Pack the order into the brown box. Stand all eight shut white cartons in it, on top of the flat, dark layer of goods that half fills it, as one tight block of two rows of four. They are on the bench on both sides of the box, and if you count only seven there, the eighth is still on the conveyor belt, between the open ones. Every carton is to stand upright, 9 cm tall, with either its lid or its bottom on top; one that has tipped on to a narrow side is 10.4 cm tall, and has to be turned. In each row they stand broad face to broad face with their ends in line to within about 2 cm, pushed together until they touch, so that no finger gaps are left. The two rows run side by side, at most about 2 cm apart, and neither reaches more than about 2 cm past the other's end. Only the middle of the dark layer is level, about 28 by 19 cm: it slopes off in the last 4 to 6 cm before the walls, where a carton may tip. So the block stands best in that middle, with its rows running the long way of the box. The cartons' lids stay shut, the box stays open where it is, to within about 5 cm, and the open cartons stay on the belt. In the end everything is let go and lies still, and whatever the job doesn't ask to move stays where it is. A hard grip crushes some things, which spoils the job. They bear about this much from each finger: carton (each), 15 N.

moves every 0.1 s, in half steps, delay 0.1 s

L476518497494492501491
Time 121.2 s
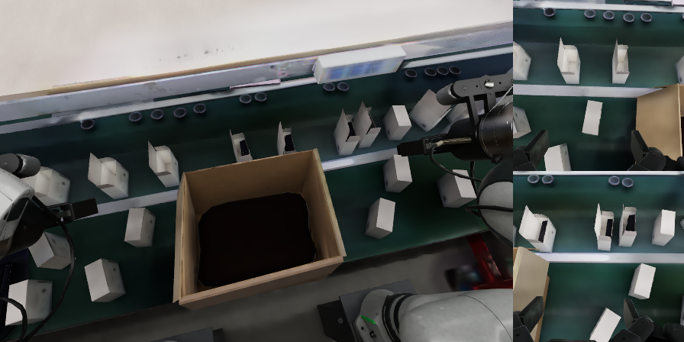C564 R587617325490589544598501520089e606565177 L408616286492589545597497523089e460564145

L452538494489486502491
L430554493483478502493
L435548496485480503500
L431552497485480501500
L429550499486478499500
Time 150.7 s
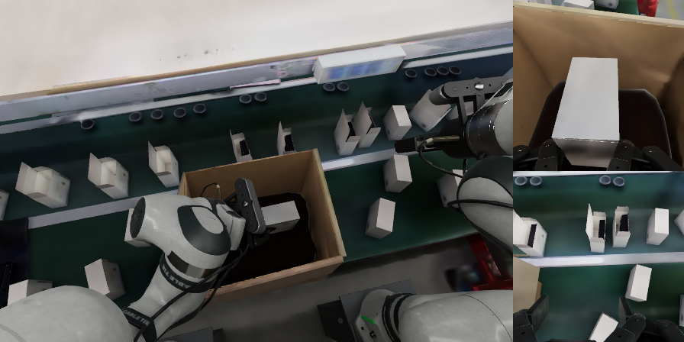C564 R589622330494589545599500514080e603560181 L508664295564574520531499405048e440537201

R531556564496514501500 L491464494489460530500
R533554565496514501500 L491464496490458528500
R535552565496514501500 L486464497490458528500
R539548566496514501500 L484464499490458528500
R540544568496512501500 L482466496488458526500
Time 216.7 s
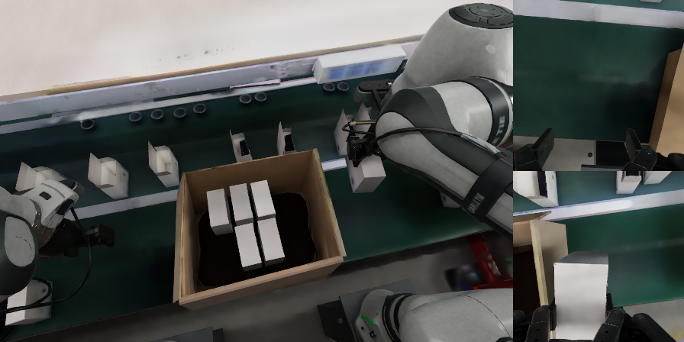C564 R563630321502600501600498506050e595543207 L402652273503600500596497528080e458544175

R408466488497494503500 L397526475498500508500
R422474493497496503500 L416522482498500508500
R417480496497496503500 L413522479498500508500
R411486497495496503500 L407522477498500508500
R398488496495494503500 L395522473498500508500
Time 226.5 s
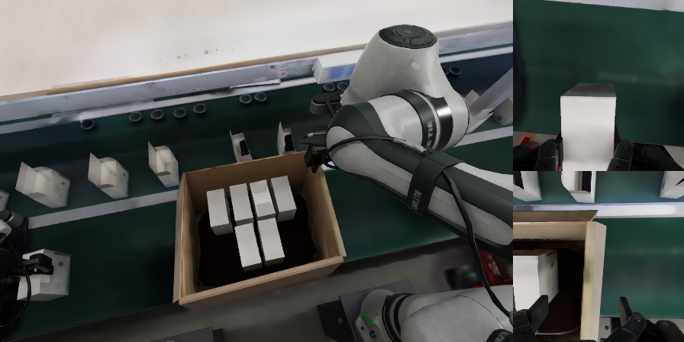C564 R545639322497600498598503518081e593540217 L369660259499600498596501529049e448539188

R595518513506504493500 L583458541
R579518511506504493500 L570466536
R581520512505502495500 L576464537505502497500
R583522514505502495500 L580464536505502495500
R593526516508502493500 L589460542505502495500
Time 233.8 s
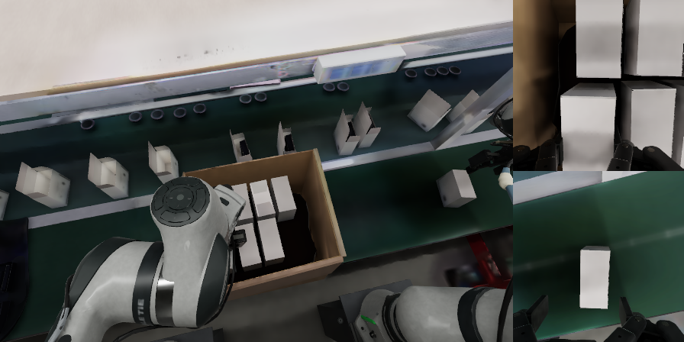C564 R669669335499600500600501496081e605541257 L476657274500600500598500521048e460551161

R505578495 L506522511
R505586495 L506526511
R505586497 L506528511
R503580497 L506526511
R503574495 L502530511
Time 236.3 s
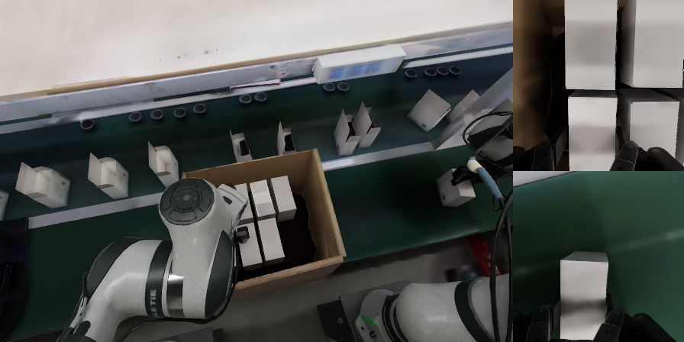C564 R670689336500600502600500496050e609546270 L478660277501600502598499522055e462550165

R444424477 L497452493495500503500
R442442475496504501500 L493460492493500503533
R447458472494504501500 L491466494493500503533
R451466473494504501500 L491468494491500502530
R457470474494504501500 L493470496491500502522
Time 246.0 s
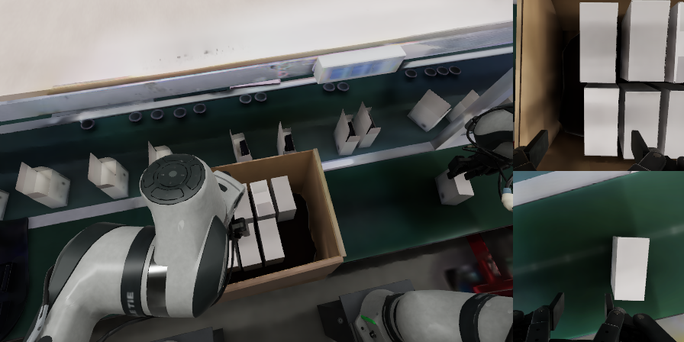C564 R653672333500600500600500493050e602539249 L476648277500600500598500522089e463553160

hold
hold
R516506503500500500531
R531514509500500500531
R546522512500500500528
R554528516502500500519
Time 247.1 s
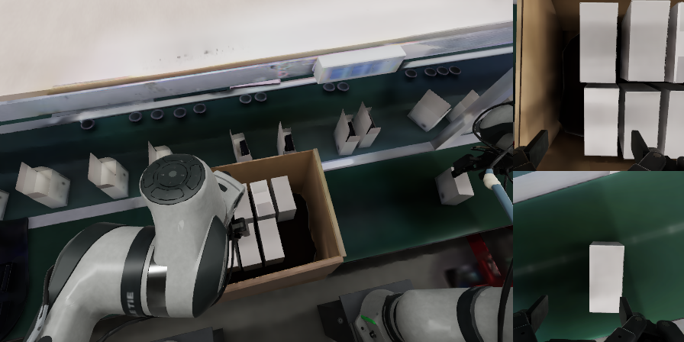C564 R664678336500600499600500492081e605542260 L476648277500600500598500522089e463553160

R534566512
R523558509
R512548509
R506538510
R505528507
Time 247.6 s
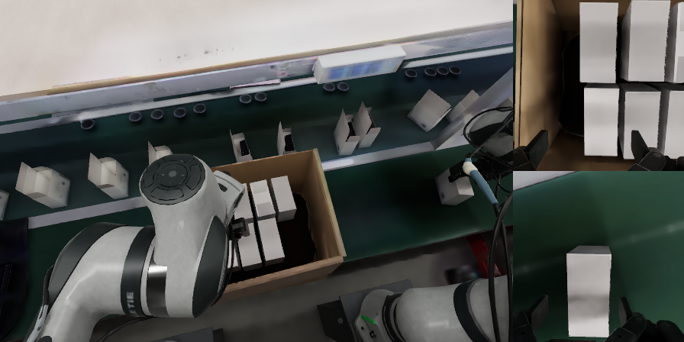C564 R669688336500600498600500492081e607546271 L476648277500600500598500522089e463553160

R505524507
R505522505
R503522505
R503520505
R503516505
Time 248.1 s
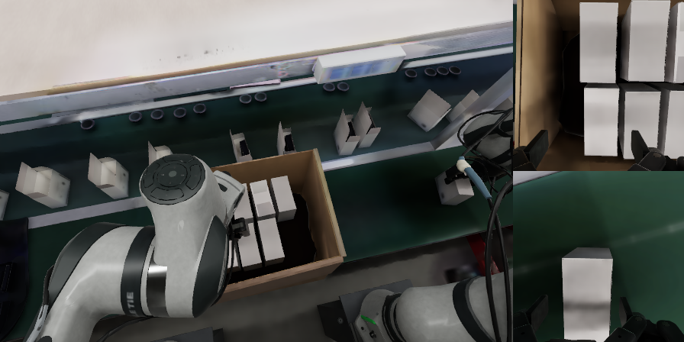C564 R669693337500600498600500492081e608548274 L476648277500600500598500522089e463553160

R503514505
R503510507504500501468
R503506507504500501468
R503504507506500501471
R503504505506500501482
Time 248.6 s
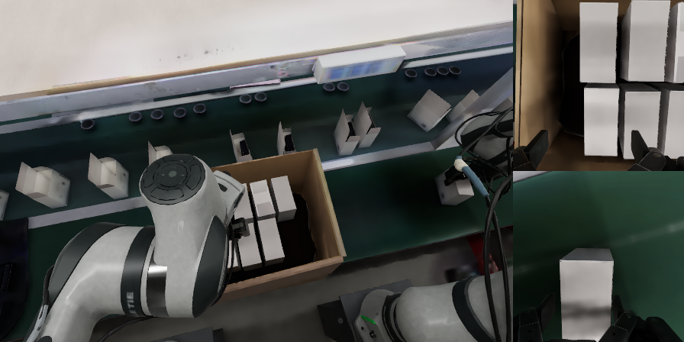C564 R669694337500600498600500492063e608549276 L476648277500600500598500522089e463553160

R503504505504500501492
R503504503
R502502502
hold
hold
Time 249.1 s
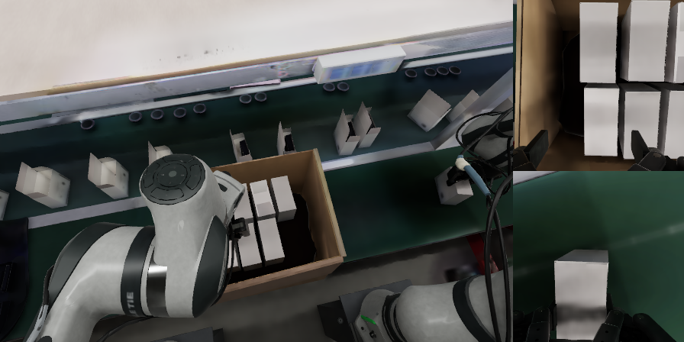C564 R670695337500600499600500492049e609549276 L476648277500600500598500522089e463553160

hold
hold
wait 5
R500500500500500500508
R500500500500500500508
R500500498500500500506
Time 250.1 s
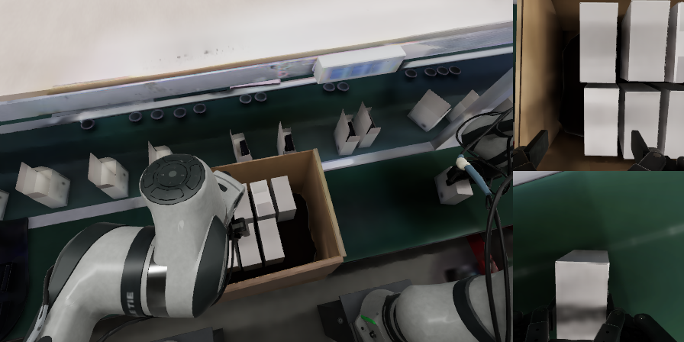C564 R670695337500600499600500492058e609549276 L476648277500600500598500522089e463553160

hold
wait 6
R500500500500500500491
R500500500500500500491
R500500500500500500493
hold
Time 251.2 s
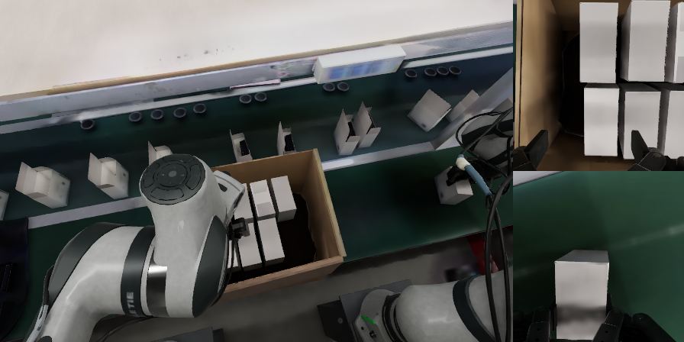C564 R670695337500600499600500492049e609549275 L476648277500600500598500522089e463553160

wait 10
R500468500
R500434500
R471400494
R437374488
R418388484
R415414477
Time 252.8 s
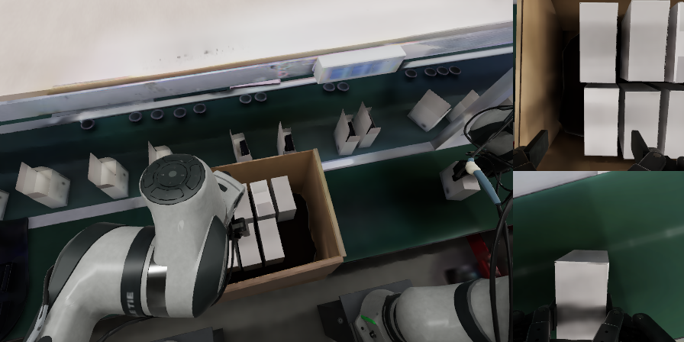C564 R668684339501600500600499493049e607545269 L476648277500600500598500521089e463553160

R428444472
R445464470
R459474473
R466478478
R469478481
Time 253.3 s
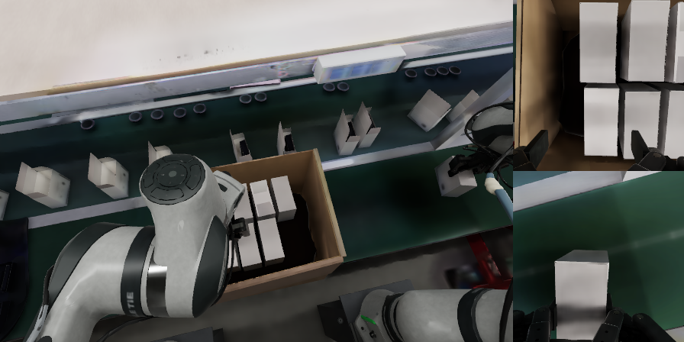C564 R657676337500600502600500494049e603540256 L476648277500600500598500521089e463553160

R471476483
R471476483
R471476483
R475480484
R481482486
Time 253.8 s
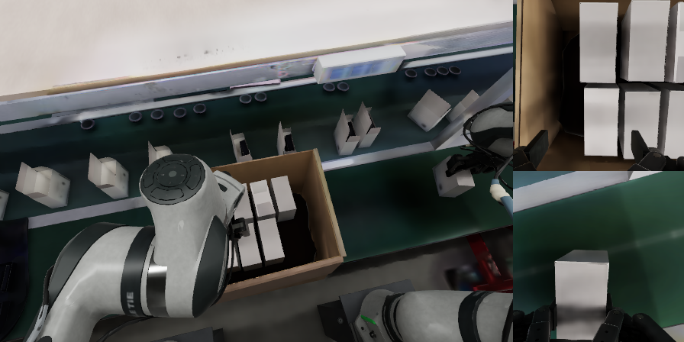C564 R655674336499600502600501494049e603540253 L476648277500600500598500521089e463553160

R485484486
R488486487
R488488489
R488488489
R490488492
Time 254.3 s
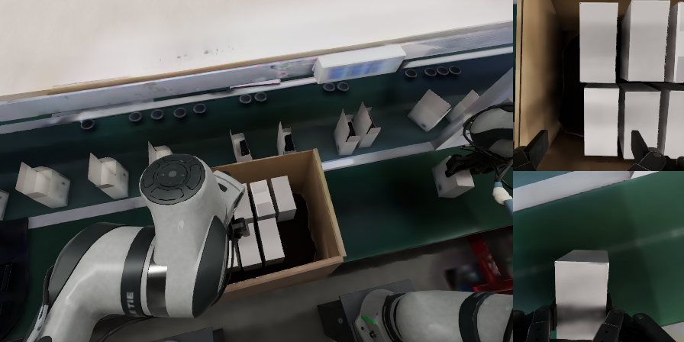C564 R654674335500600501600501493049e603539252 L476648277500600500598500521089e463553160

R493490494
R497494495
R498500498
hold
hold
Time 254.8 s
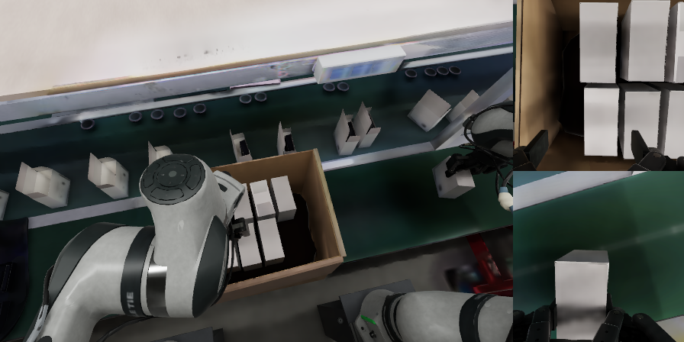C564 R652672334500600500600500492049e602539250 L476648277500600500598500521089e463553160

hold
R503502503
R503502503
R503502503
R503502503
R503502503
R503502503
R503502503
R503502503
R503502503
R503502503
R503500503
R503500503
R503500505
R503500503
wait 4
R474488496 L493490503
R446476492 L487478503
R419464488 L481468504
R424464483 L481470502
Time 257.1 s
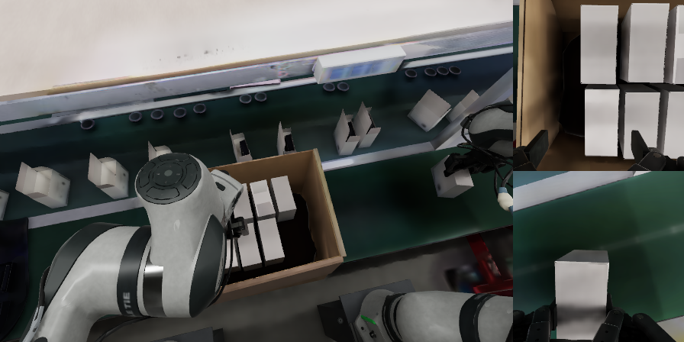C564 R650672335501600499600499492049e602539249 L475647277501600501598499522089e463553160

R414460471 L475468501
R412458464 L469466499
R402456460 L465462501
R418464464 L469468501
R416464461 L467468501
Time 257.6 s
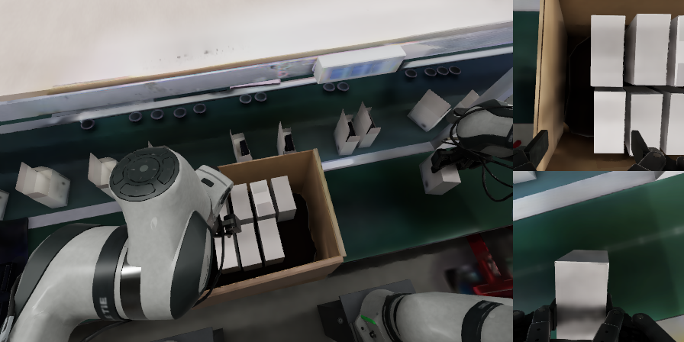C564 R637666335501600500600499493049e599538240 L471643278502600502598498522089e462554158

R415464459 L463470500495500505500
R405462457 L457468501495500505500
R425468461 L465472501
R423466459 L463472500
R422464454 L461474500495500503500
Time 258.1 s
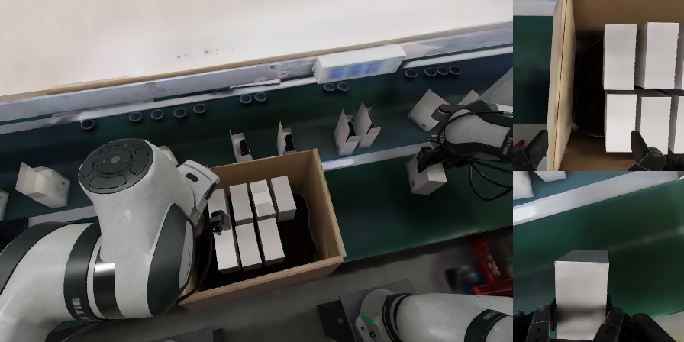C564 R622660333500600500600500493049e597538229 L466639278502600502598498522089e463554158

R412462452 L455472498495500503500
R427470457 L464476498495500505500
R426468455500500500500 L462476498495500505500
R423466450 L460476497495500505500
R413462448500498502500 L451476498495500505500
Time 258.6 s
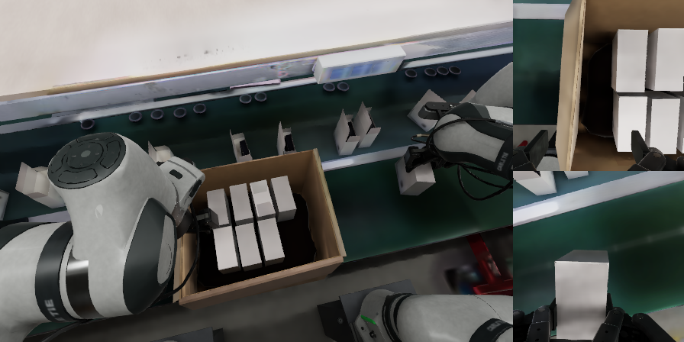C564 R610655330501600500600499494049e596539221 L460637278502600502598498521089e463554158

R428470454 L460478497495500505500
R425468451499498504500 L460480497495500505500
R424466446 L458480497495500505500
R412462442497498503500 L451478498495500505500
R431470450 L460480497495500503500
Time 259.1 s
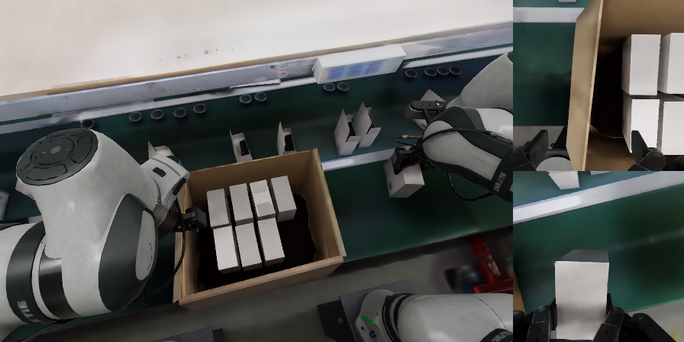C564 R596648325501600501600499497049e596542211 L453635279501600502598498521089e464554158

R430470448498498502500 L458480497495500503500
R429470443498498502500 L456480494495500505500
R419466439498498502500 L450480495495498505500
R436472447 L458482495495498505500
R437470443500498502500 L458482495493498505500
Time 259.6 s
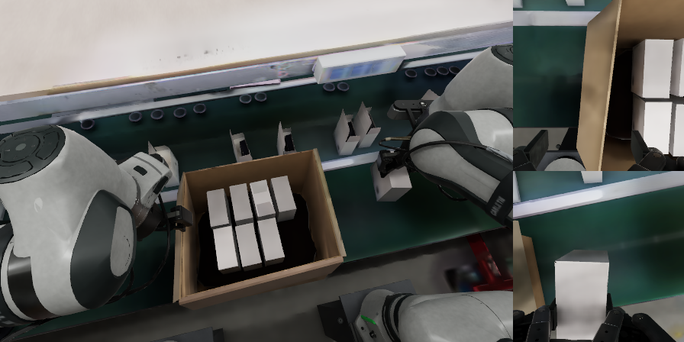C564 R584642320501600501600499500049e597544204 L448634279502600503598498521089e464554159

R436468439497498503500 L454482494493500505500
R427464433497498503500 L450480495493500503500
R443472442 L458482497493500503500
R443468442498498502500 L458482497493500503500
R440466440498498502500 L456484496493500505500
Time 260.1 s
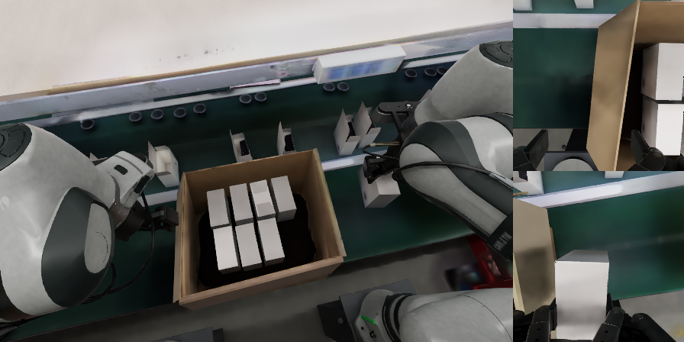C564 R572635312500600501600500504049e600548196 L441633278501600503598498521089e465554159

R431460434498498502500 L449482497493500505500
R447466445 L458484497493498503500
R445466445498498500500 L457484499493498503500
R441466442496498501500 L453484498493500503500
R430462436496496501500 L449484499491500502500
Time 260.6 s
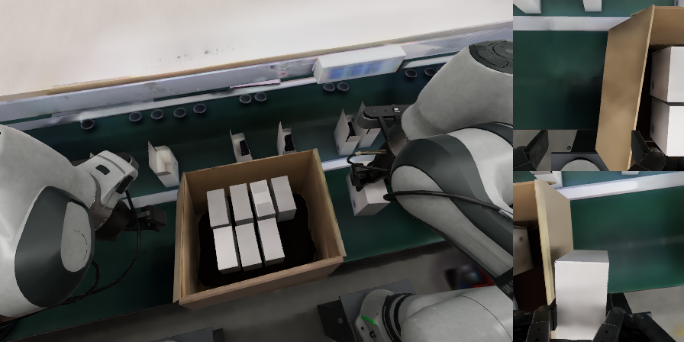C564 R562630306500600502600500507049e602551192 L435632278501600504598498521089e465554160

R444470447 L457486499491500502500
R443472444 L455486500491498502500
R437476441496498499500 L453488500491500502500
R428476435 L447486501491500502500
R444480447 L457488501491500502500
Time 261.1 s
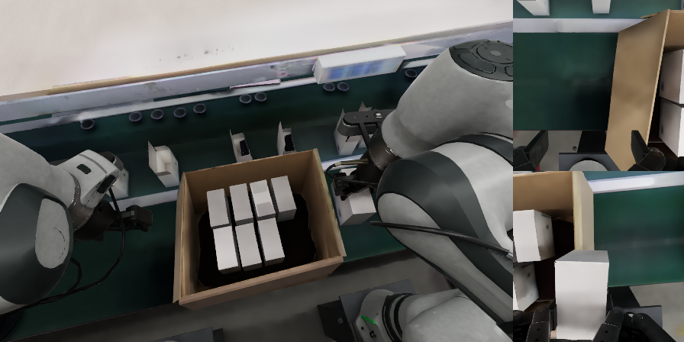C564 R549625297500600502599500511049e604553190 L428631278501600503598498521089e465553162

R442492446494498499500 L454486502491498502500
R436502447494498501500 L451486501493498503500
R425510441494498499500 L444486502493498503500
R443508453 L452488502493500503500
R449530464496498499500 L452488502493500503500
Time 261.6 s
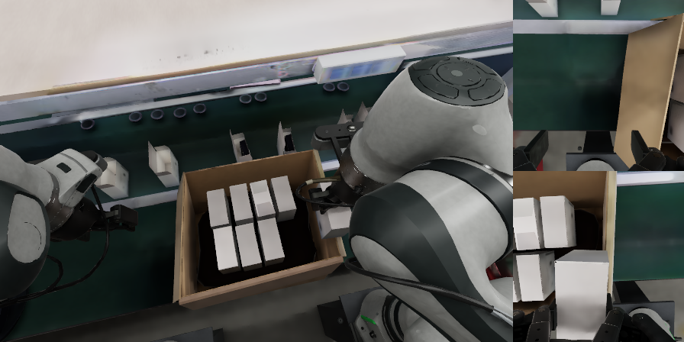C564 R537625289500600502599500514049e605553190 L422630277501600503598498521089e465551164

R450552475496498501500 L450488503493500503500
R445572480496498501500 L444488504493498505500
R460566485 L452488504493498503500
R468576487496500499500 L450490505493498503500
R472582488498498502500 L448490505493500503500
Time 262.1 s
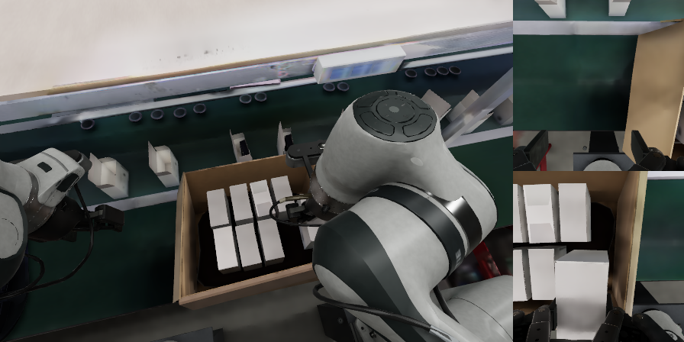C564 R529633286501600501598499518049e604551193 L416629277501600503598498521089e464550166

R472590488 L443490506493500503500
R479578485 L450490505493500503500
R487570487498500500500 L452490506495498503500
R492562490 L456490507495498505500
R494556490498500502500 L457492507495500505500
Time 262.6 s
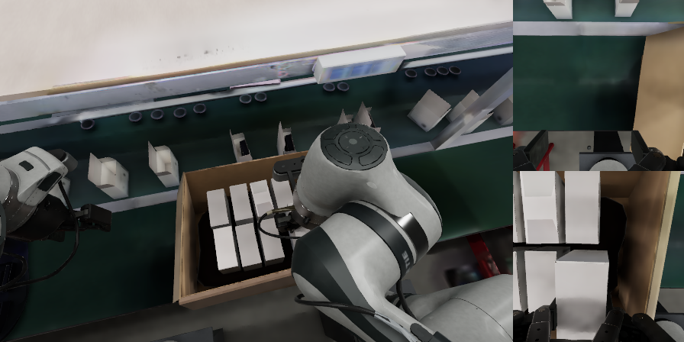C564 R525645286501600501598499520049e601548198 L411628277502600502598498521089e463548168

R496552491 L459492507495500505500
R498546491 L461492508495500503500
R498540491 L463494508495498503500
R500534492500500502500 L466494507495498503500
R500532492 L466494507495498505500
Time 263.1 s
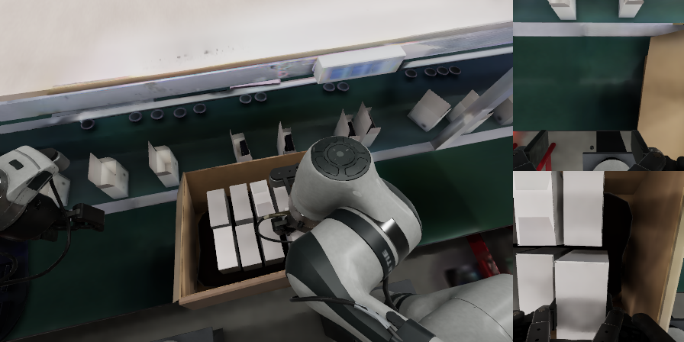C564 R524652286500600500598500521049e599546201 L408628277502600502598498521089e463547170

R500530492 L466494507495500505500
R500530490 L466494507497500505500
R502526490 L470494508
R502520490 L472494506
R502514492 L474494507495498503500
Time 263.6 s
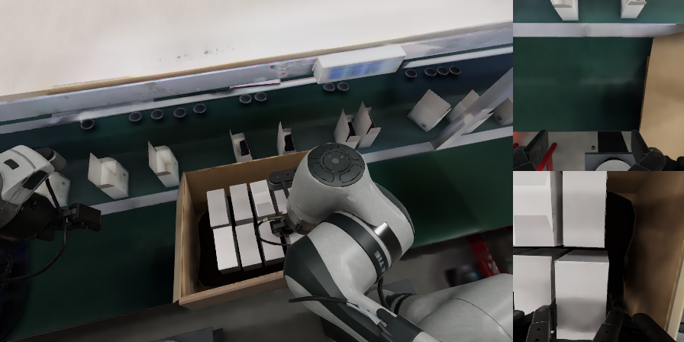C564 R523655285500600500598500522049e598545202 L407628277502600502598498521089e462547171

R502512492 L474494507495498505500
R504510493 L474496507495498505500
R504510493 L480496506
R503506497 L489498506
L495500503
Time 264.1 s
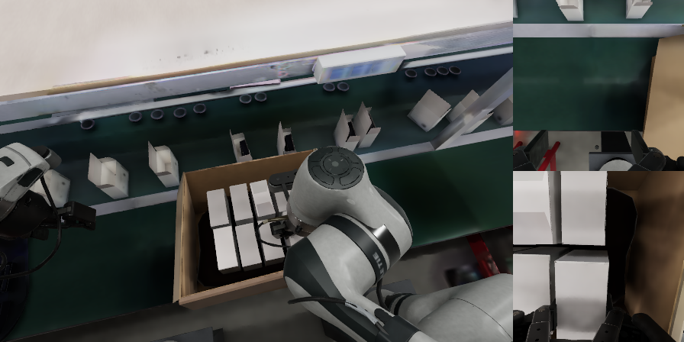C564 R523657285500600500598500521049e598545203 L404627277500600501598500521089e462546172

hold
hold
L503498497
L503498497
L503498497
